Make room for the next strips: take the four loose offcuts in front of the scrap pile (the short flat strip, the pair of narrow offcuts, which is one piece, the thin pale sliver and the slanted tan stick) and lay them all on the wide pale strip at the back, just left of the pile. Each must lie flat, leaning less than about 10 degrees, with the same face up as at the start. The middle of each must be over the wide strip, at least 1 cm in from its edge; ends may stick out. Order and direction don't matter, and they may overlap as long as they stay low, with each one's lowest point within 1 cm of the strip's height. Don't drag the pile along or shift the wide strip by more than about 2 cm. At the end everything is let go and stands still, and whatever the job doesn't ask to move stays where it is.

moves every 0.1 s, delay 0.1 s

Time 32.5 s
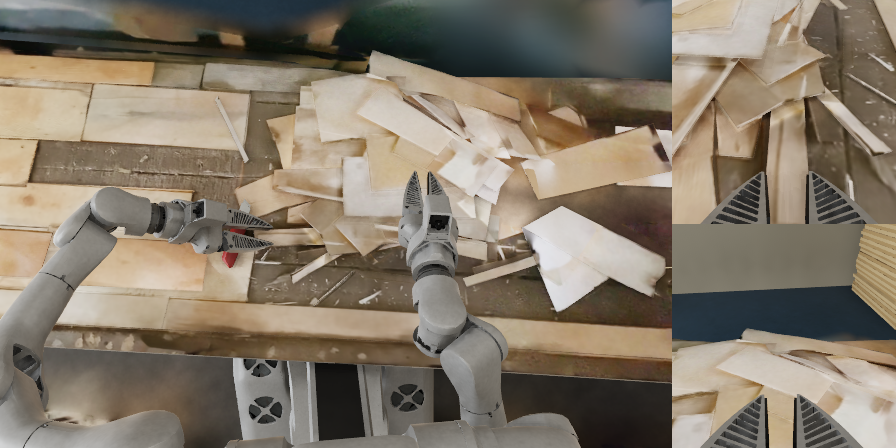C572 R546743348503547588600501497020e560738204 L467782327574567505506500400029e385686249

L477492500500500504500
L483495500
L488483501501499495500
L490469501502500487500
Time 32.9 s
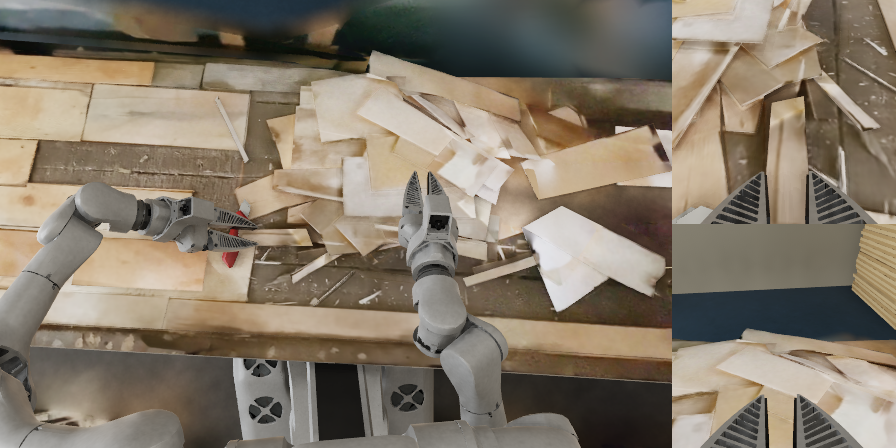C572 R546743348503547588600501497020e560738204 L459779327572570505506500400029e383683248

L491480499501500491500
L495495500
hold
hold
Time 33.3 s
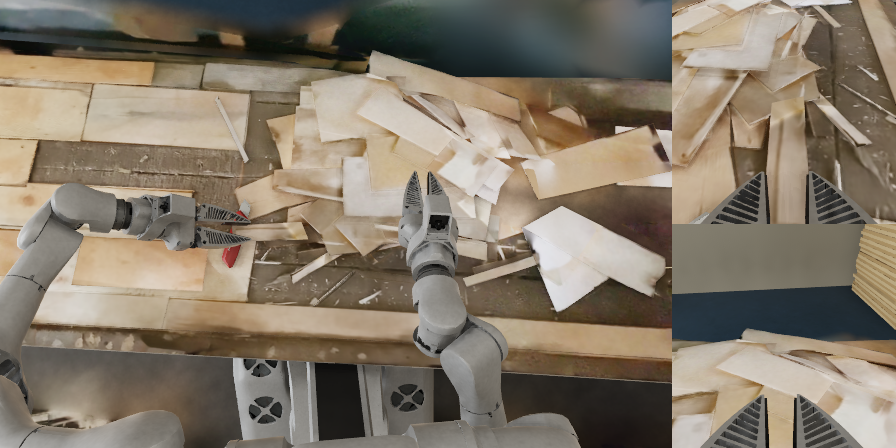C572 R546743348503547588600501497020e560738204 L457773327578563505506501400029e383682247

hold
hold
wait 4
R507499497500501500500 L494501506500496500500
R514498495500502500500 L488501512500492500500
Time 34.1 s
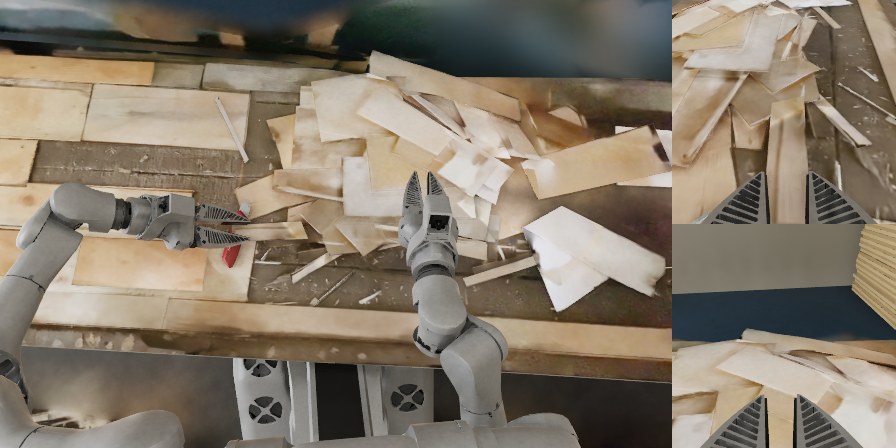C572 R546743348503547588600501496020e560738203 L457772327578562506507501400029e383682246

R522495490501503500500 L479502519500488500500
R527495487501504500500 L474502522499485500500
R530495485501505500500 L472503524499484501500
R529495485501504500500 L472503524499484501500
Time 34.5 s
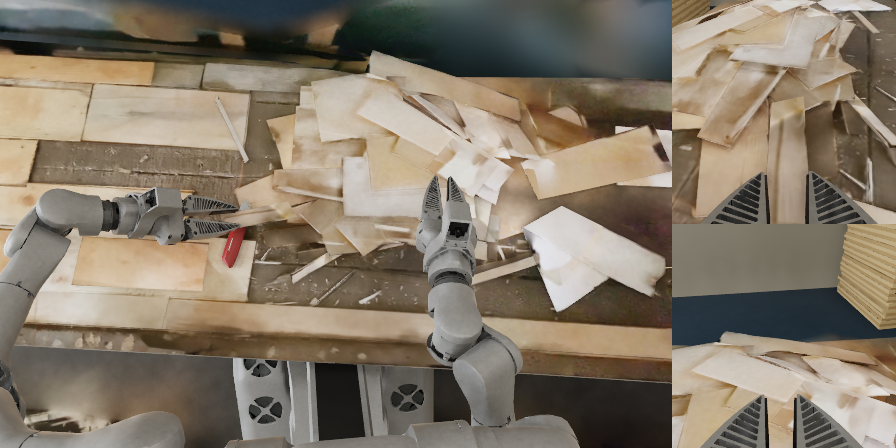C572 R555741345507546589600500491020e562736199 L451772334577561517521501402029e382680244

R530495485502504500500e515489475 L473502524500484501500
R530496485501504500500e515488475 L472502523500484501500
R529497485501504500500 L472503522499484500500e498500489
R529495486501504500500 L472503522499484500500e499503489
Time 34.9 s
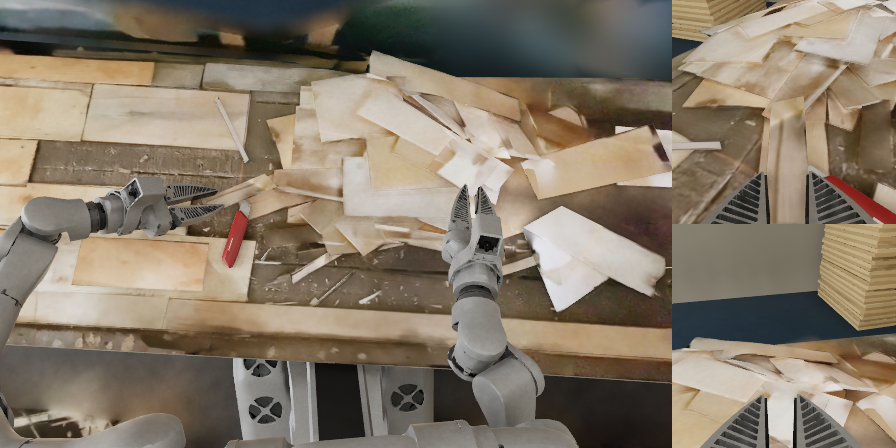C572 R569739339514544589599500484020e567732190 L441771344571561534542501409029e381677241

R530495485501504500500 L474509519498484500500
R530496485501505500500 L475510518498484500500
R529497485501505501500 L473504522499484500500
R530496485501505500500 L472503522499484501500
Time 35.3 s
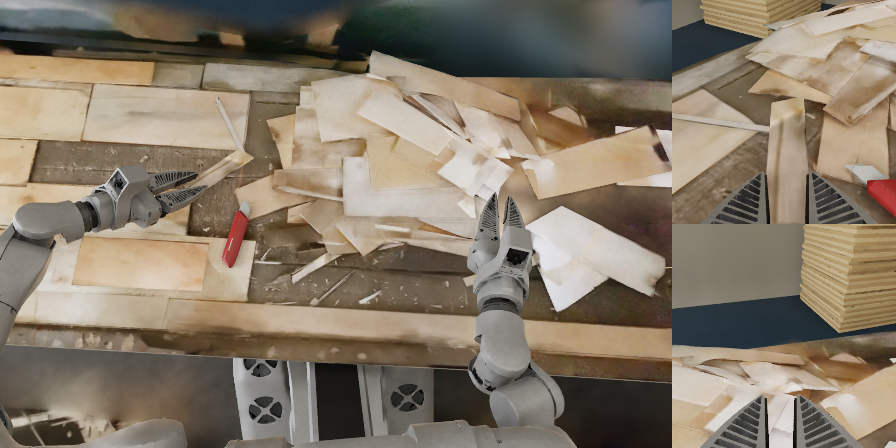C572 R581737334520542588598500478020e568727182 L431771354563561549561501421029e380678238

R530495485501504500500e504484480 L473503522500484501500
R531495486501504500500e504484481 L473503522500485500500e501511493
R530496486501505500500 L473505521499485500500e502515493
R530496486501505501500 L475513517498484500500
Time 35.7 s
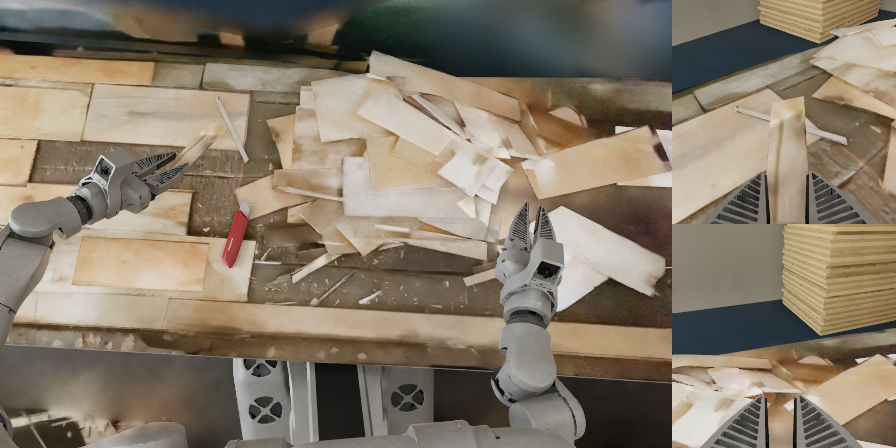C572 R596734328527540587596500471020e569720173 L419769367549560564578502438029e380678236

R530495486501505501500 L476513518498484500500
R531495486501505500500e500485486 L475506522500485500500
R530495486501504500500e502485486 L475506523500485500500
R531497486501504500500 L475506525500484500500e506523503
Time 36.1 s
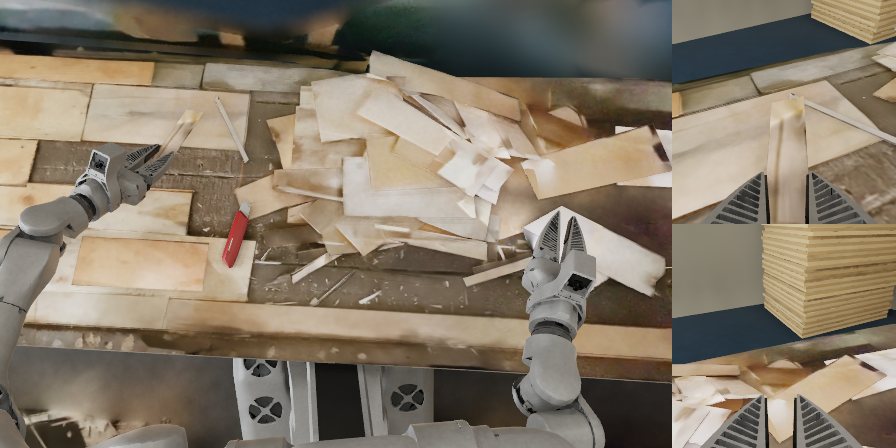C572 R609732322533538586593500464020e568716169 L409773374534561572590501456029e381684236

R531497486501505500500 L477511523500485500500e508526505
R532497486501505500500 L480523518499487499500
R531496486501505500500e501490492 L483528515499489500500
R529497487501505500500e504490492 L485523516500490500500
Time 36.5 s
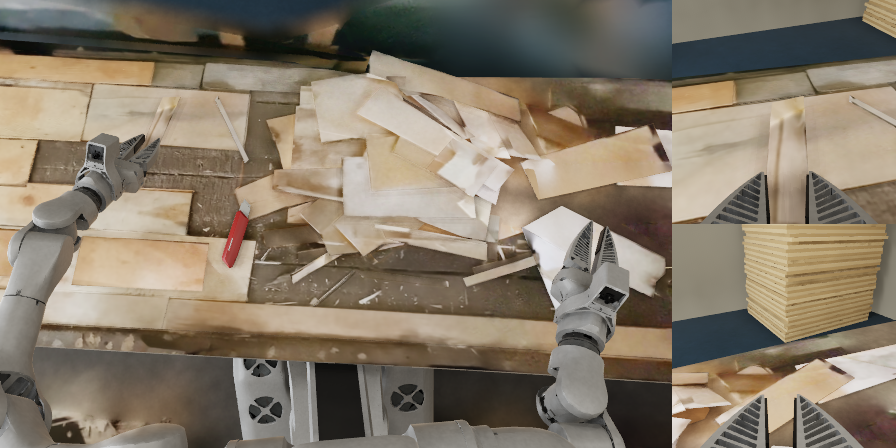C572 R622730317539537584591500458020e567712165 L399778383520560577597500475029e384692238

R519498491501503500500 L492517510500494500500
R516499493501503500500 L497506505
R515498494 L499500503
R514498494500502500500e508494496
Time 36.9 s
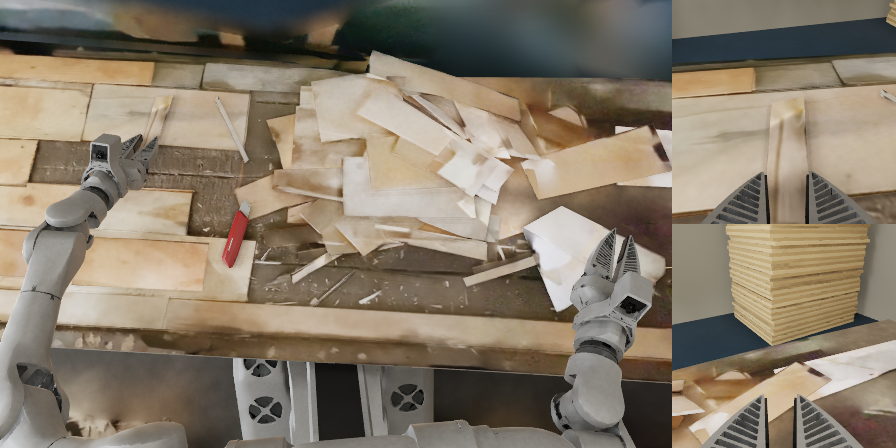C572 R631729313543536583589500454020e568710163 L397784386515560578598500482029e386696241

R511498495e509492495
R509499496500502500500
R507499497
R506499498
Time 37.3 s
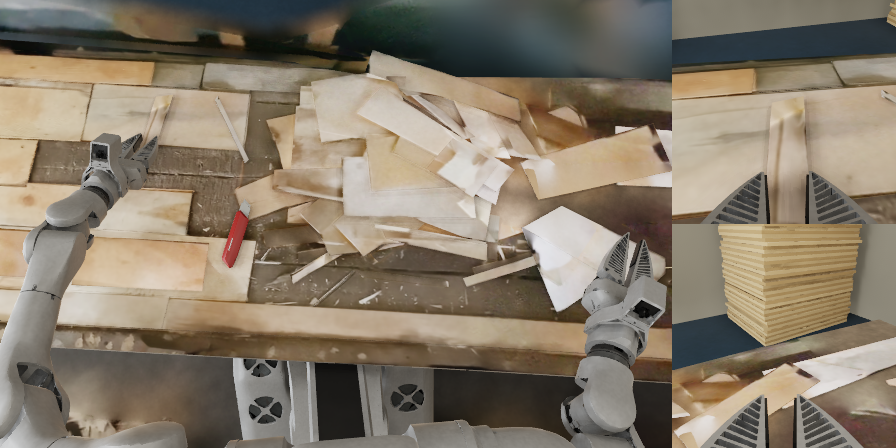C572 R635728311545536582588500452020e570708162 L397783387514560579598500482029e386696241

R506499498e506494496
R504499499501501500500e506493495
R505499498
R505500498
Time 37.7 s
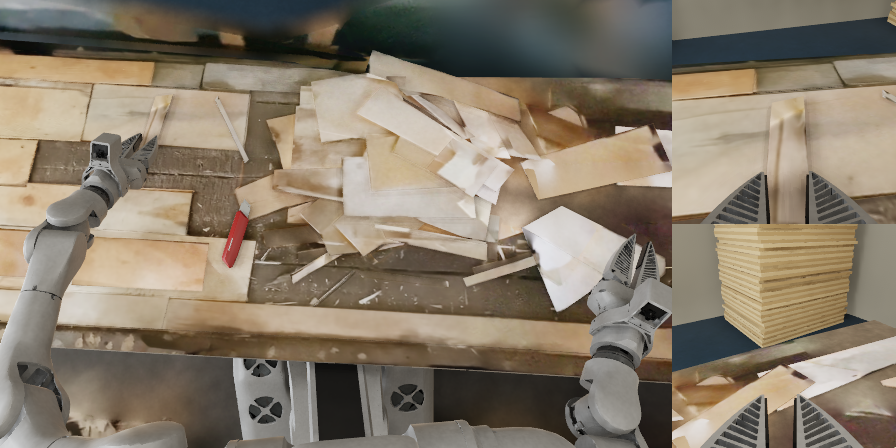C572 R637728310546535582587501451020e571707161 L396783387514560579598500482029e386696241

R503500499
hold
hold
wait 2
L500500500500500500517
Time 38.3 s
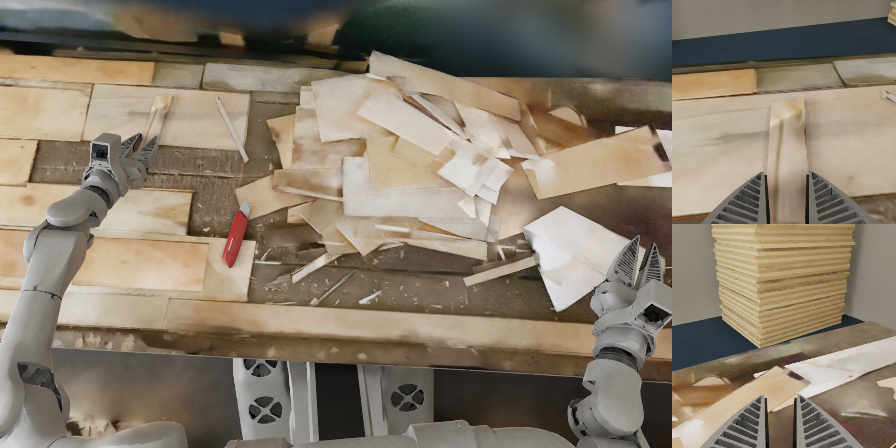C572 R639728310547535581587500450020e571706161 L396783387514560579598501482029e386696241

L500500500500500500517
L500500500500500500511
hold
hold
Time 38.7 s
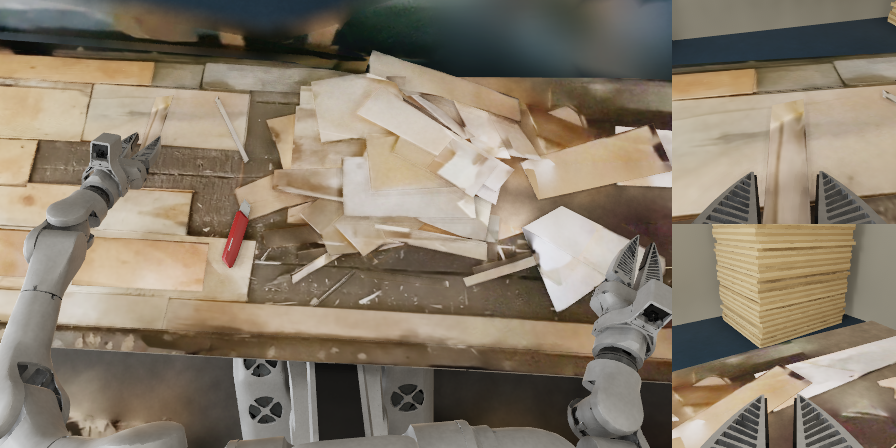C572 R638728310547535581587500450020e571706161 L396783387514560579598501482044e386696241

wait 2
L502495498
L504490496500501500500
L510484488500503500500
L515480483499505500500
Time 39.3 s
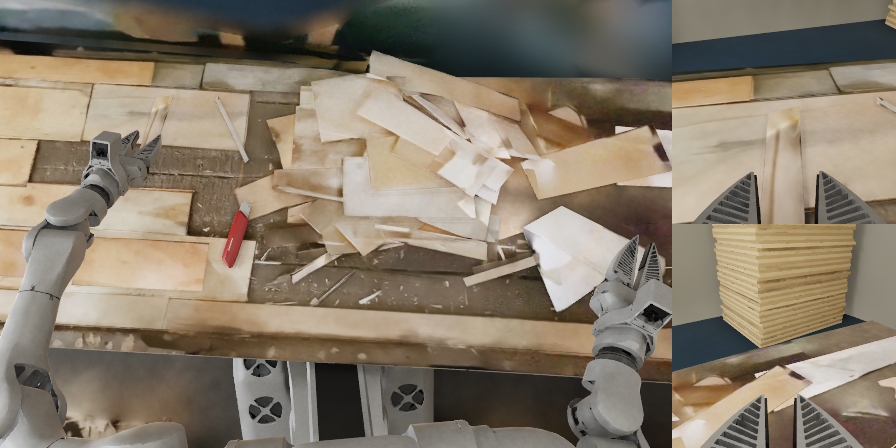C572 R638728310546535581587500450020e571706161 L398780386515559579598501481044e385695240

L520484477499506500500
L522489475499507500500
L525496472499508500500
L527497473499508500500
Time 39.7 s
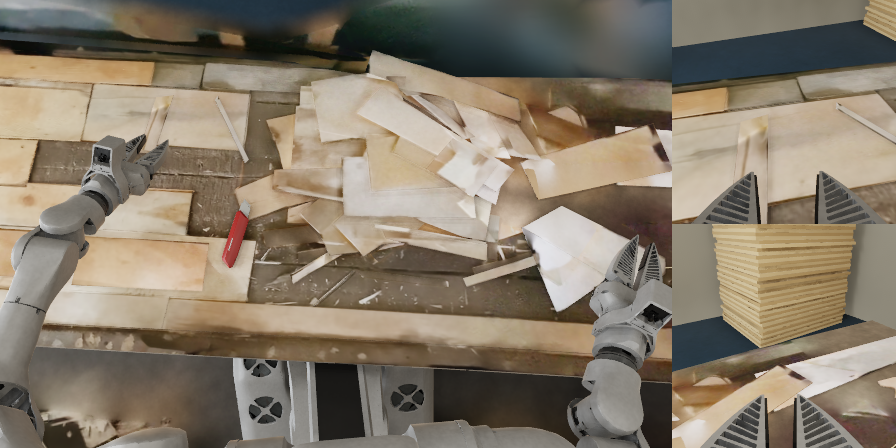C572 R638728310546535581587500450020e571706161 L406773379521559578596501473044e382689234

L528500472499508500500e497495482
L529501472499508500500e498499481
L531508469498508499500
L531509468498509499500
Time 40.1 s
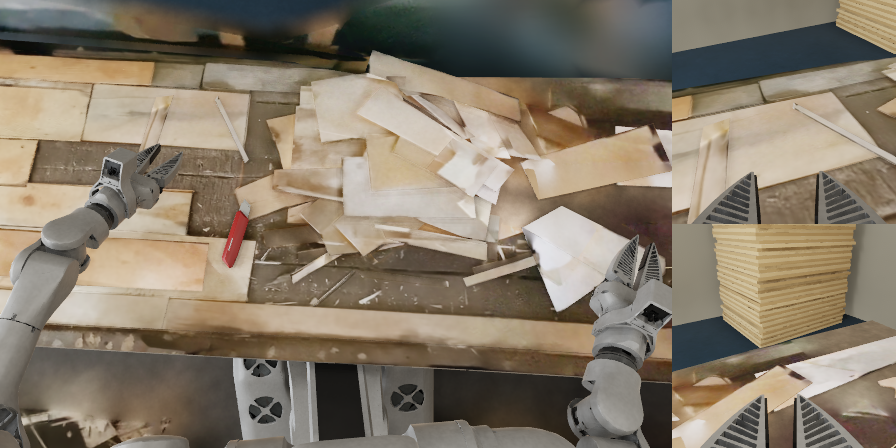C572 R638728310546535581587500450020e571706161 L414770372528558576593502464044e381686228

L529504471499509500500
L529503472499508500500e500503483
L529503472499508499500e501508481
L531509468498508498500
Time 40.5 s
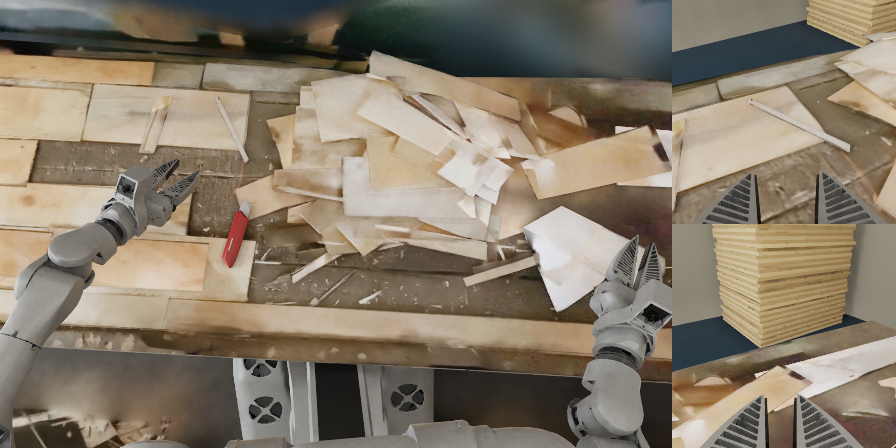C572 R638728310546535581587500450020e571706161 L426770361537558572588502453044e380684222

L530509468498508499500
L530504471499508500500
L530503471499509500500e502507484
L530503471499509499500e503511483
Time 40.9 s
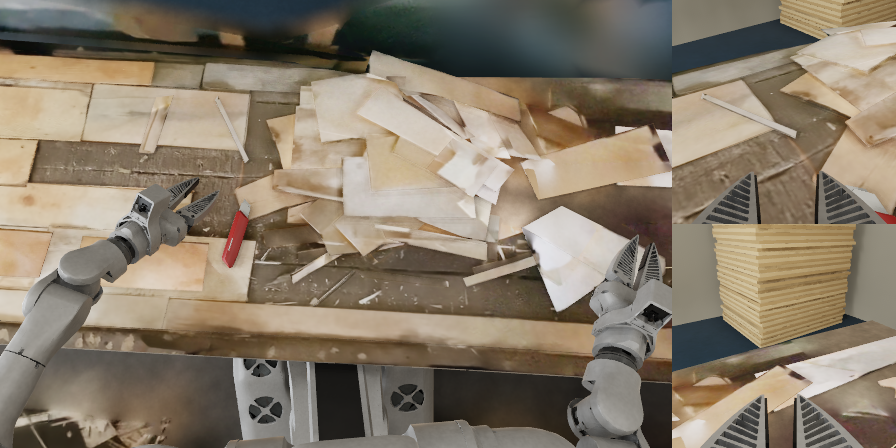C572 R638728310546535581587500450020e571706161 L437771350544559567583502444044e380684217

L529505471498508498500
L529504471498508499500
L529501473499508500500
L529502473500508500500e502504488
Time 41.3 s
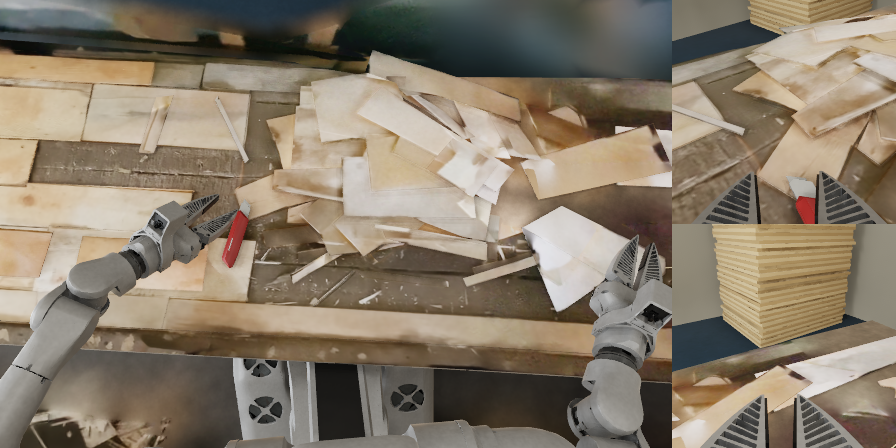C572 R638728310546535581587500450020e571706161 L447772340552559562576501435044e381686212

L529502472500508500500e503506488
L529501472499508499500
L529502472499508499500
L528502473499508499500
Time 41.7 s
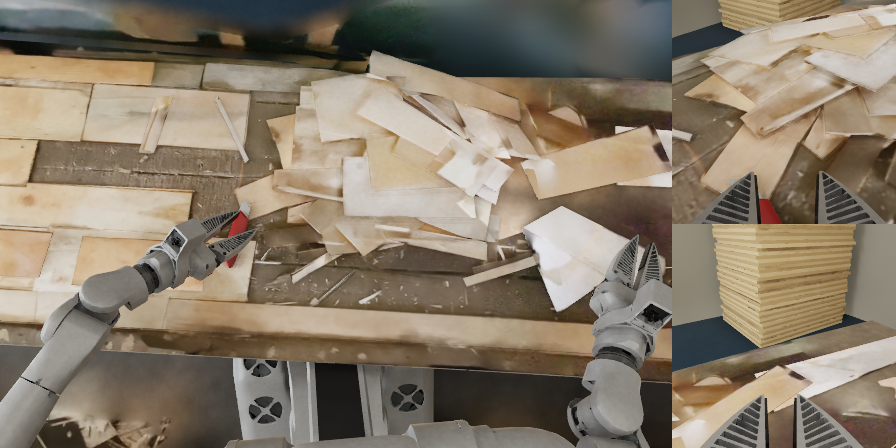C572 R638728310546535581587500450020e571706161 L457772331557559557570501428044e381687209

L529501473499509499500
L528502473500509500500e502504494
L528504473500508500500e502506494
L529506472499508499500
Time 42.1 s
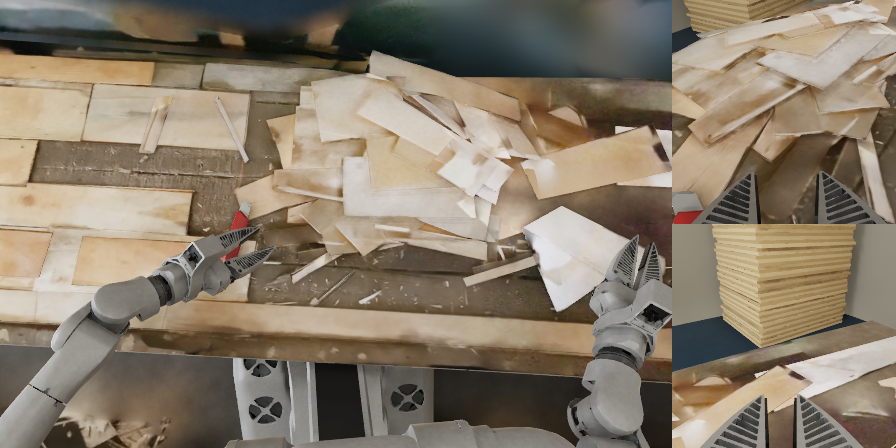C572 R638728310546535581587500450020e571706161 L468772321564559550561502420044e381687207

L518505482499505499500
L515505485499504499500
L517508484499505500500
L517508484500505500500
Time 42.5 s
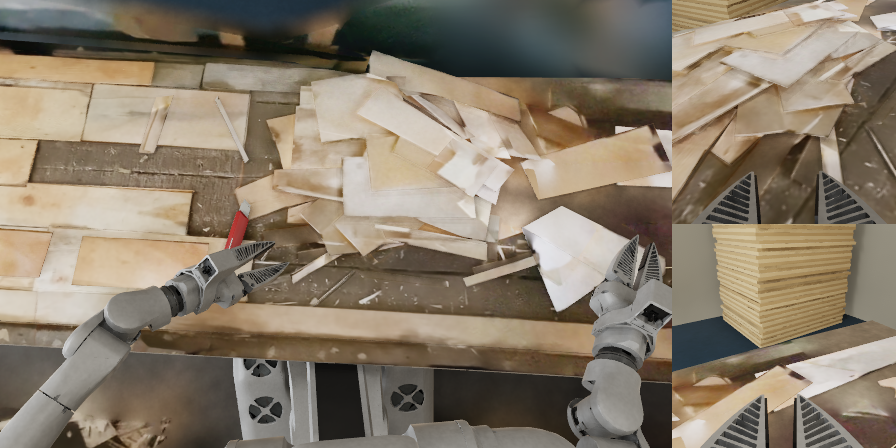C572 R638728310546535581587500450020e571706161 L475775314567559545555500417044e382688207

L510502492501503500500e502506498
L508504493500503500500e502507497
L508506492
L506507494
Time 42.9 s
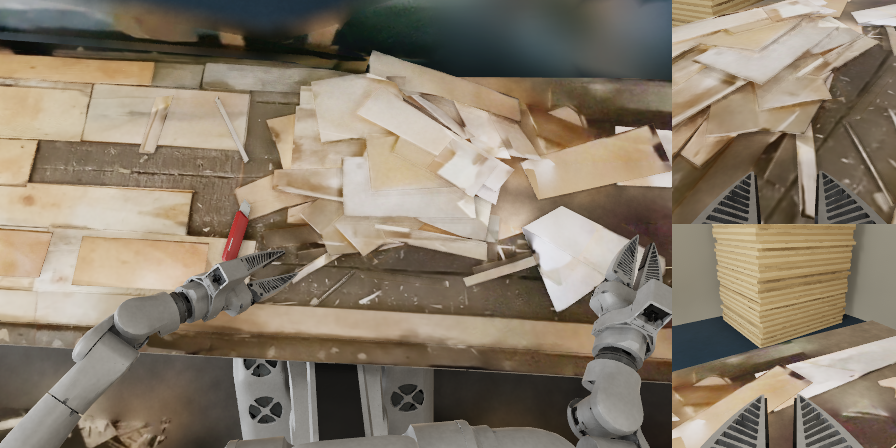C572 R638728310546535581587500450020e571706161 L480778310569559542551501414044e382690207

L505506495500502500500
L504504497
L503503497
L504503496
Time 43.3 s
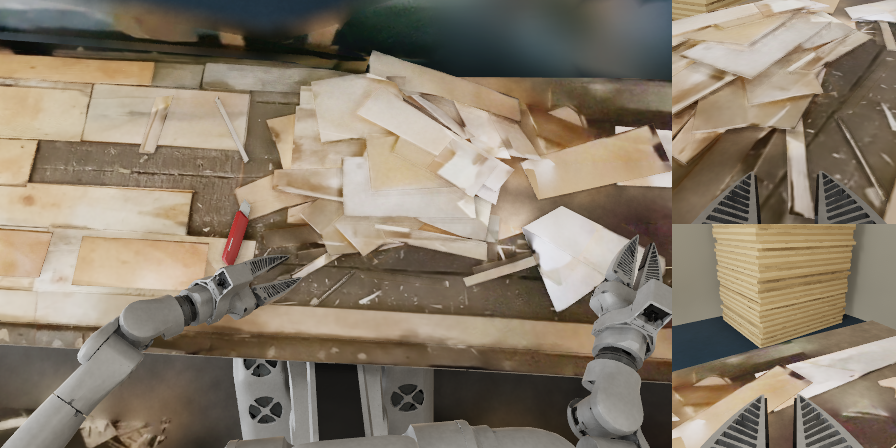C572 R638728310546535581587500450020e571706161 L481780308570559541550501413044e383691207

L504503496500501499500
L504503497
L502502498
hold
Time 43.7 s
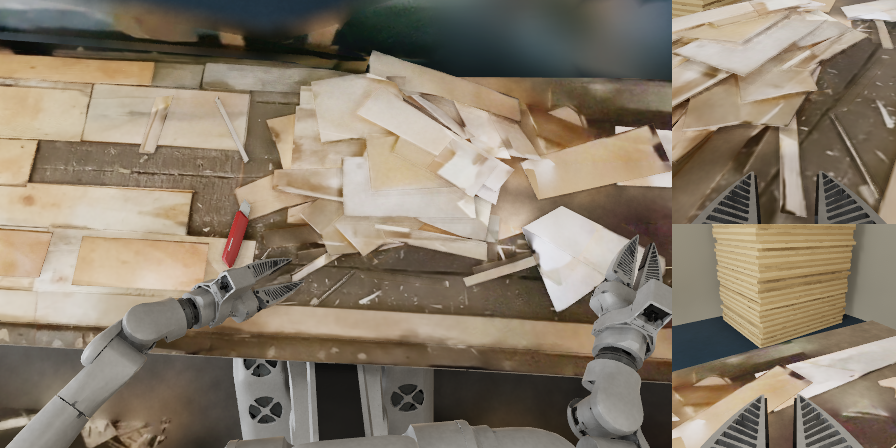C572 R638728310546535581587500450020e571706161 L482781307571558540549500413044e383692207

hold
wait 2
L503500500499501500495
L505501501499501500495
L505501503499500501491
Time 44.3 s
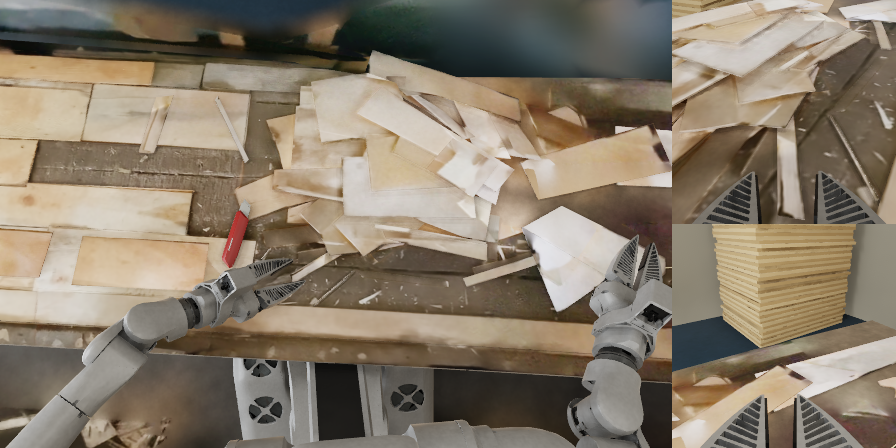C572 R638728310546535581587500450020e571706161 L483781307571558540549500413041e383692208

L504501503500500501491
L504501503500500500491
L504502503500499500495
L503502504
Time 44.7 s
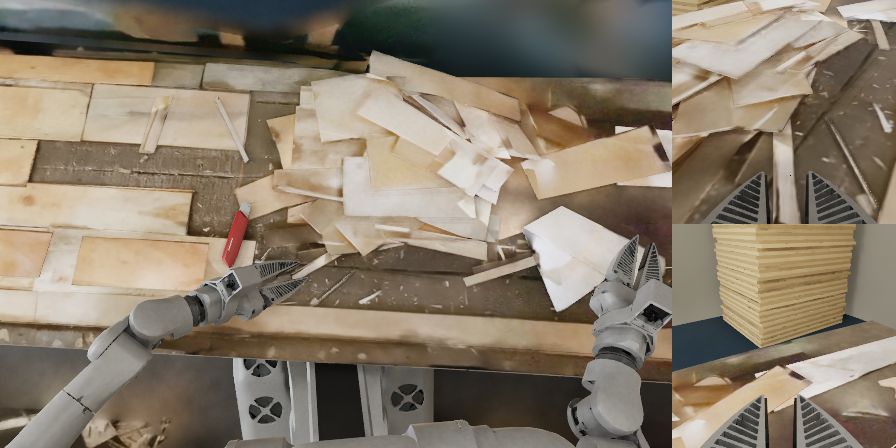C572 R638728310546535581587500450020e571706161 L485782308571559539548500412028e383694209

L504503503
L502502503
L501502503
L502504502
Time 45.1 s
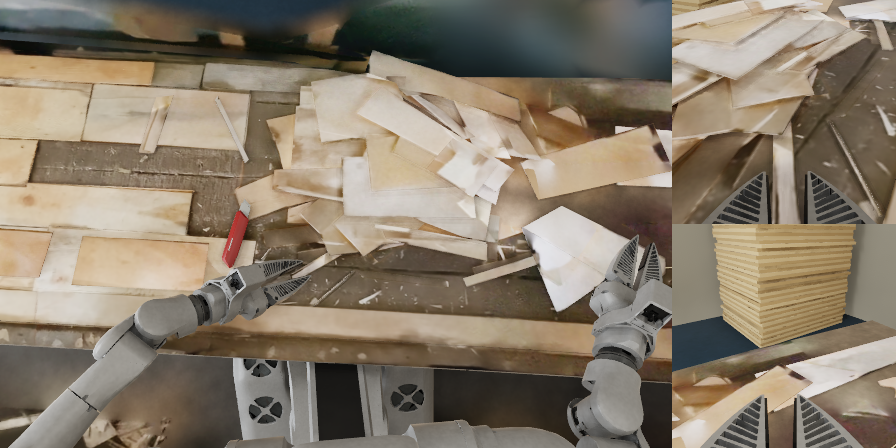C572 R638728310546535581587500450020e571706161 L487783308571558539548500413027e384696210

L502505502
L500504503
L498504502
L498504501
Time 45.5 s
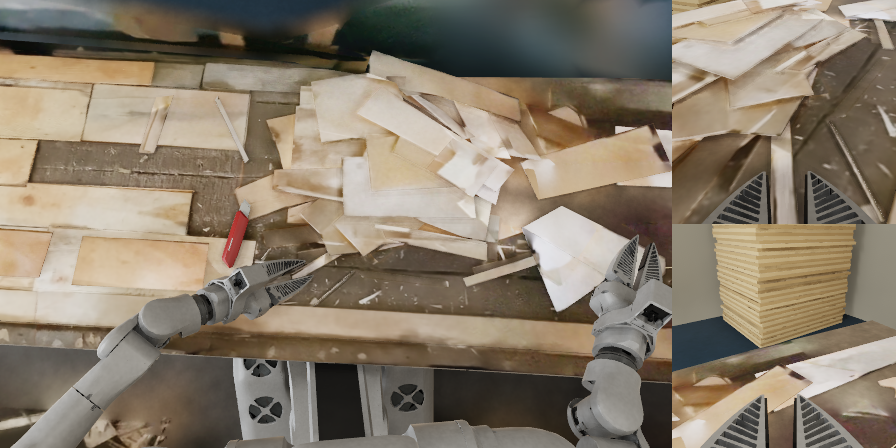C572 R638728310546535581587500450020e571706161 L488784309571558539548500412027e384697210

L499503501
L499503501
L499503501
L499503501
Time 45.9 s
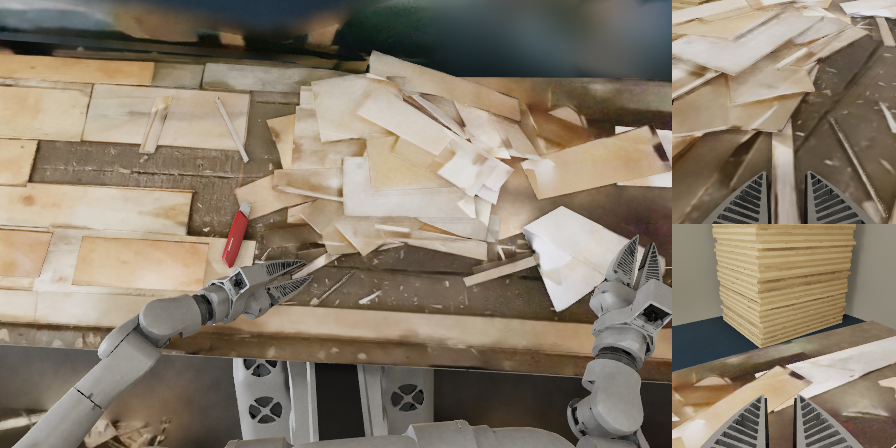C572 R638728310546535581587500450020e571706161 L488785309571559539549500413027e384697210

L500500500
hold
hold
L498501501
